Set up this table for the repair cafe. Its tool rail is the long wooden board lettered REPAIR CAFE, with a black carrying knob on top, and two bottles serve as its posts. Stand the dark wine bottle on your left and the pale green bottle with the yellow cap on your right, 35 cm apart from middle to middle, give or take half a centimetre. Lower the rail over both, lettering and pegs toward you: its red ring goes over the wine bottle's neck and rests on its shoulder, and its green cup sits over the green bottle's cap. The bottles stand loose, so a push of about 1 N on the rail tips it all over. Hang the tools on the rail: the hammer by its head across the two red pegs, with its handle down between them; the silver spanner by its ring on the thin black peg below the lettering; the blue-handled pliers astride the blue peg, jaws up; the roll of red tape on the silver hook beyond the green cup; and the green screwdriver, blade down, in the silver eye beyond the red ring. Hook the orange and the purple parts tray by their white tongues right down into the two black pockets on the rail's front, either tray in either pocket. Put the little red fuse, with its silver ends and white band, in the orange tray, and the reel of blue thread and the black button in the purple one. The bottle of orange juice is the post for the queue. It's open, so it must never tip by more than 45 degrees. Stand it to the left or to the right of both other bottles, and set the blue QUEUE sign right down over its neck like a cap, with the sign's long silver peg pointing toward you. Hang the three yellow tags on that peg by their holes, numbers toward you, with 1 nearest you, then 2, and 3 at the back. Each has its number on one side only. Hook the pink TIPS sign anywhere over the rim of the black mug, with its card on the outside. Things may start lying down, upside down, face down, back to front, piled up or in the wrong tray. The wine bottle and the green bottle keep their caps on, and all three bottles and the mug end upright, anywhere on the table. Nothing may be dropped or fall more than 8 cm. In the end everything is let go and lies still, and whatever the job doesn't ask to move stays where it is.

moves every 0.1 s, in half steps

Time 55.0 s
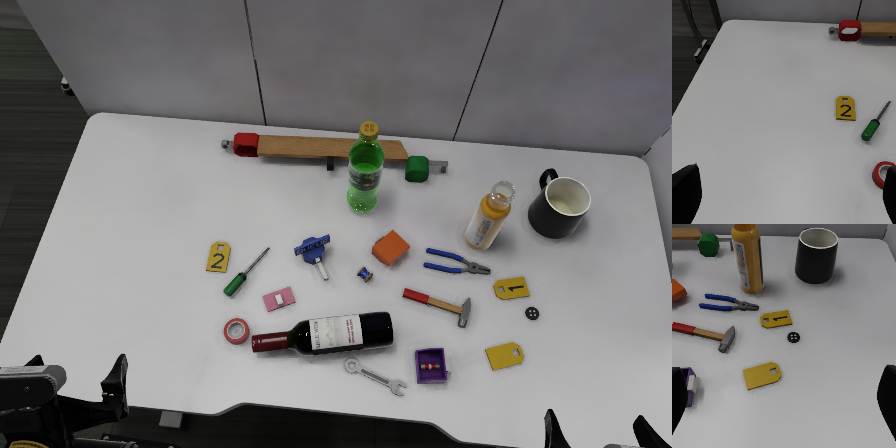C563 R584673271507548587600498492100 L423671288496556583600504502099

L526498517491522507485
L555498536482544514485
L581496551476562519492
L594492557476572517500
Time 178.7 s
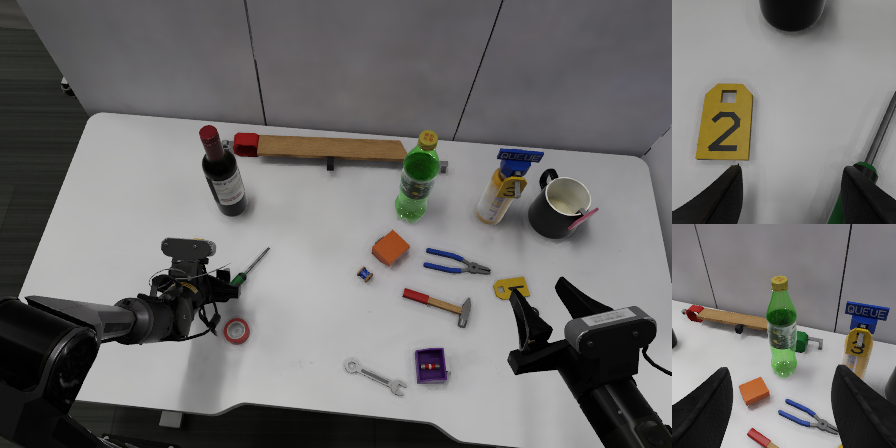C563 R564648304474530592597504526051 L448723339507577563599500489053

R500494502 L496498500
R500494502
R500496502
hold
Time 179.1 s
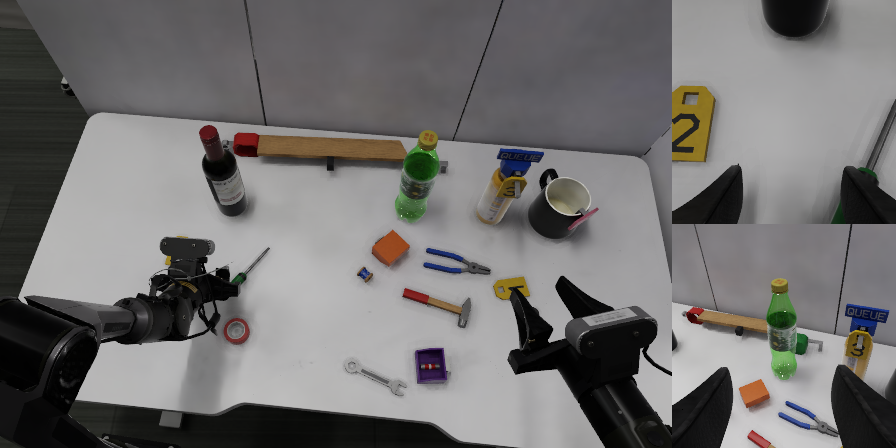C563 R564647304474529592597504526051 L448723340507576564599499490053

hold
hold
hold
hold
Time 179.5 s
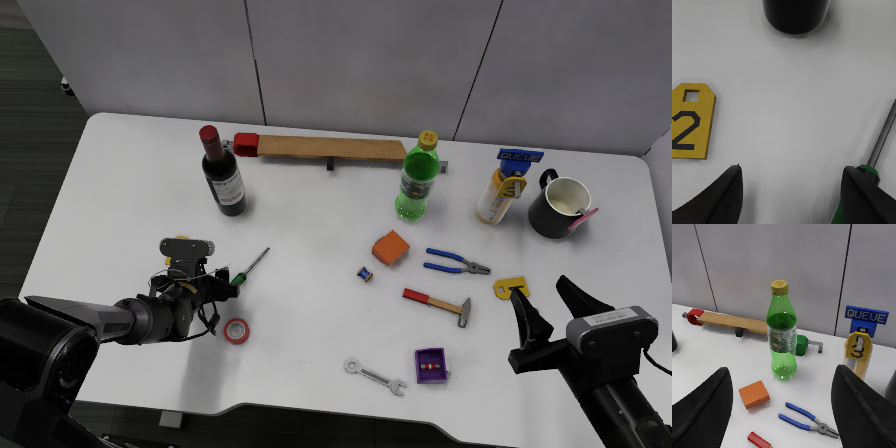C563 R564647304474529592597504526051 L448723340507577564599500490053

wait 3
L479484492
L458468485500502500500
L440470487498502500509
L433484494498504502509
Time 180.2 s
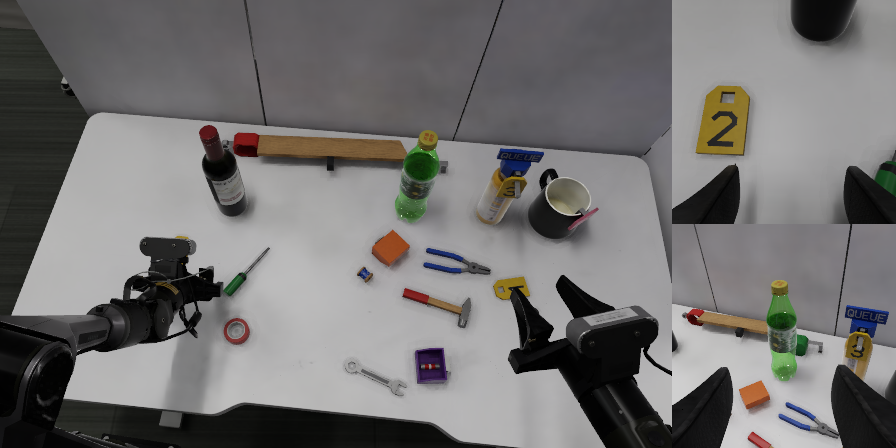C563 R564647304474529592597504526051 L440719339506576564600500490059

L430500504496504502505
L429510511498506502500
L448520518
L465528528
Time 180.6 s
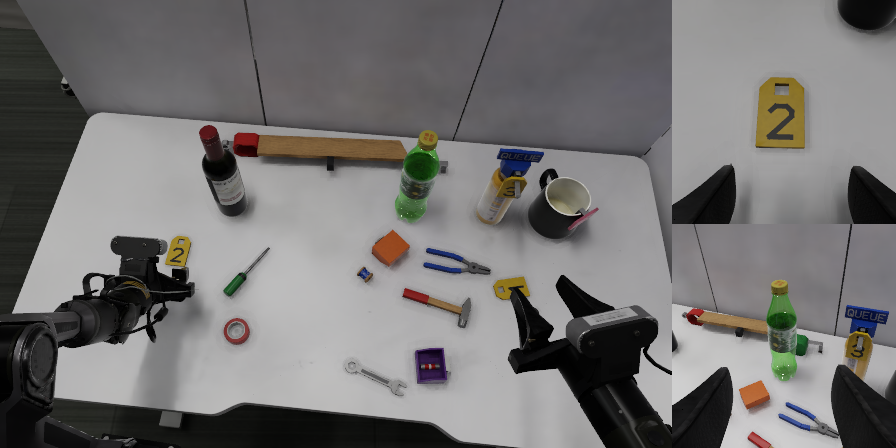C563 R564647304474529592597504526051 L429722339507578563599500488061

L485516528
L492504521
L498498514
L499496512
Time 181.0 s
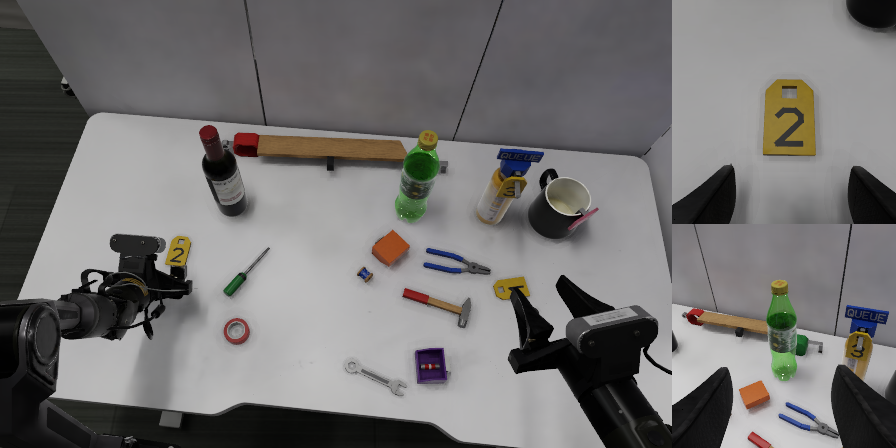C563 R564647304474529592597504526051 L428723341508577563599500488061

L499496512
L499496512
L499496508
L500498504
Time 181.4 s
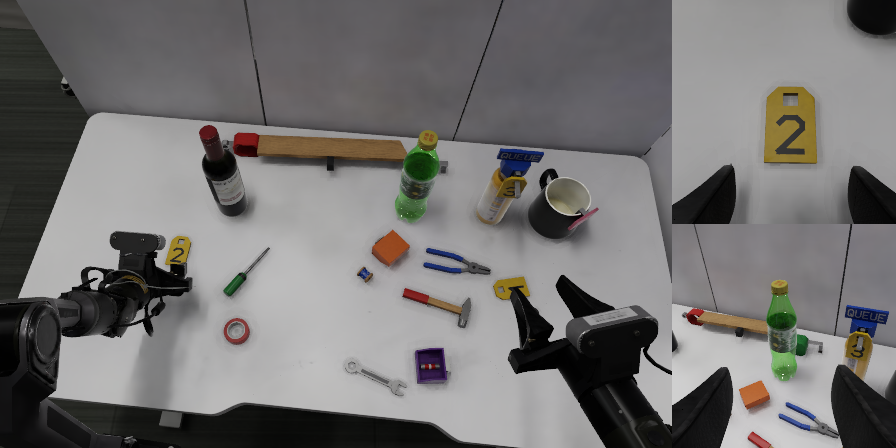C563 R564647304474529592597504526051 L428723342508577563599500488061

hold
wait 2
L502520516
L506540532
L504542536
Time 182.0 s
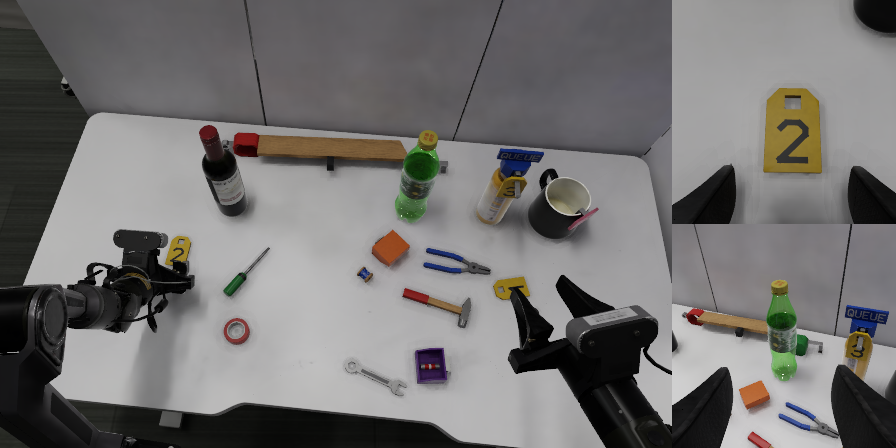C563 R564647304474529592597504526051 L428727345508577563599499488061

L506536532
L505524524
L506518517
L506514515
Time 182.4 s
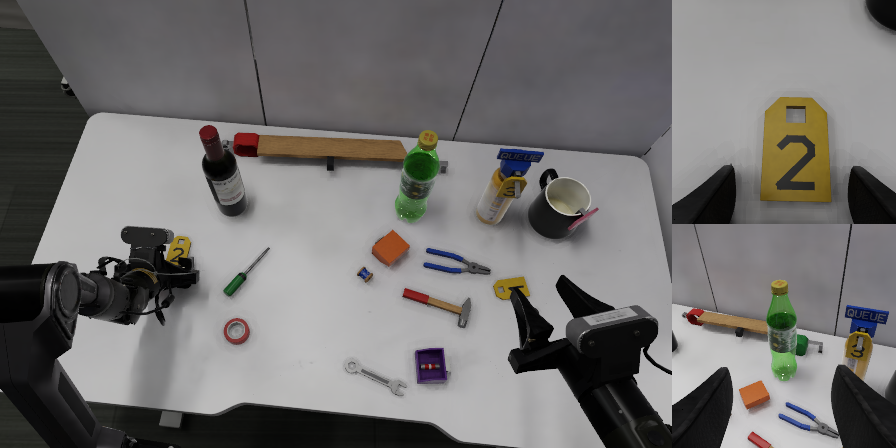C563 R564647304474529592597504526051 L428732349508577563599500489061

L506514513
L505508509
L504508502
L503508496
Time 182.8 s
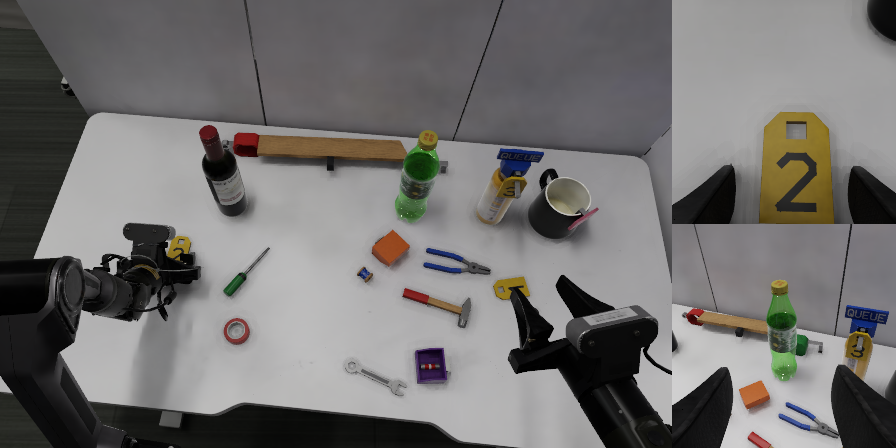C563 R564647304474529592597504526051 L428732351508576565599500488061

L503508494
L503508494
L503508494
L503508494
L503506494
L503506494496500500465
